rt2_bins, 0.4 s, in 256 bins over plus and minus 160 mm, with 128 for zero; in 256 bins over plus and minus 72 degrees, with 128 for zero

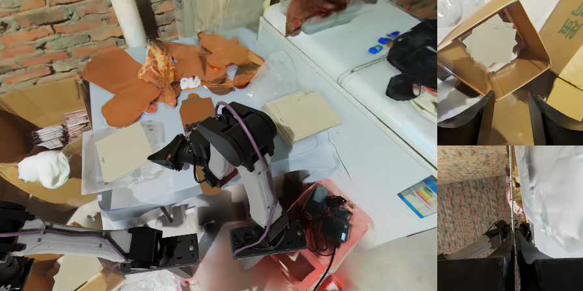R 273 161 74, 45 87 -19, -9 -17 -98, 2. L 12 611 -118, -37 26 -89, -2 96 28, 41. Camera -118 1 717, 53 -6 -84, -13 -99 0

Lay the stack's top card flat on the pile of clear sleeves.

0 128 128 114 119 133 127 196 128 128 128 128 128 128 131
